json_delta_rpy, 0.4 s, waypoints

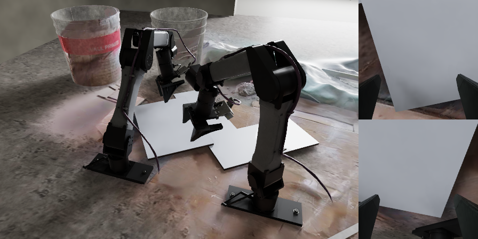R 202 48 69, 14 16 -98, -79 -57 -21, 87. L 405 225 63, -7 -24 -97, -81 -55 20, 87. Camera -530 -154 644, 78 26 -57, 32 -95 0

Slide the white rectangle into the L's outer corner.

{"right": {"position": {"x": -9.1, "y": -6.2, "z": -6.3}, "rotation": {"roll": -1.5, "pitch": 0.8, "yaw": 1.1}}, "left": {"position": {"x": 5.2, "y": 4.5, "z": 3.4}, "rotation": {"roll": 0.8, "pitch": -1.6, "yaw": -0.5}}}
